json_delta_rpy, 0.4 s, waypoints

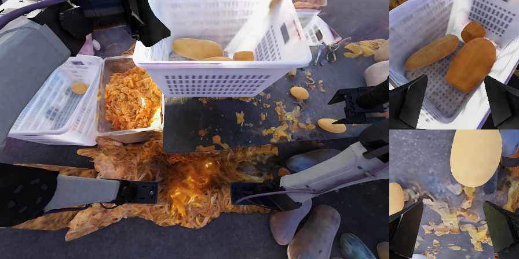R 319 -587 87, 3 -31 -95, -99 8 -6, 87. L 466 107 329, 60 -77 -22, -78 -62 2, 86. Camera 74 1 564, 32 0 -95, 1 -100 0

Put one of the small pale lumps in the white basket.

{"right": {"position": {"x": -20.0, "y": -18.6, "z": -7.0}, "rotation": {"roll": -1.5, "pitch": 4.0, "yaw": -5.4}}, "left": {"rotation": {"roll": 0.2, "pitch": 0.5, "yaw": -0.1}, "grip": 1.00}}
